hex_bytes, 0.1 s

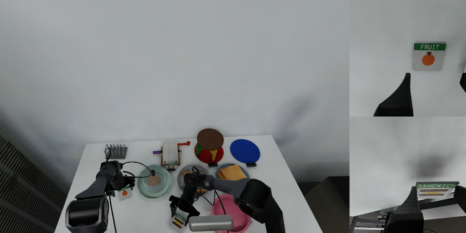R 3 914 264, -27 87 -42, 84 0 -54, 61. L -276 898 386, 1 100 0, 94 -1 35, 80. Camera 959, -2 71 70, 100 2 0

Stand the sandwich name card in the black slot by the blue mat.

803805805800800800CBF800800800800800800331
